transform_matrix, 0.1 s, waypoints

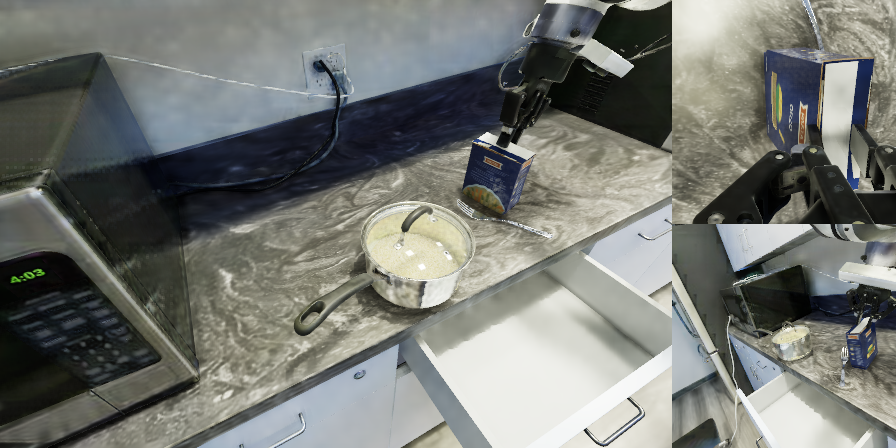R 698 -75 138, -5 35 -94, -15 92 35, 28. Camera 323 458 466, 69 -29 -67, -45 -89 -8
matrix: -0.988 -0.147 -0.049 0.698 -0.154 0.924 0.349 -0.075 -0.006 0.352 -0.936 0.138; gripper: 0.028

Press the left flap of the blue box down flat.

matrix: -0.988 -0.146 -0.052 0.697 -0.155 0.932 0.328 -0.078 0.001 0.332 -0.943 0.135
